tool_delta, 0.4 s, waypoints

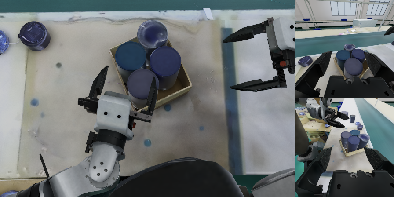R 149 523 183, -91 40 -9, -9 3 100, 81. L -31 537 164, 23 17 96, 97 2 -24, 81. Camera 717, 0 97 23, 100 0 0

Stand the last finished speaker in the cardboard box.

R500500500500500500501 L510495498500501499501
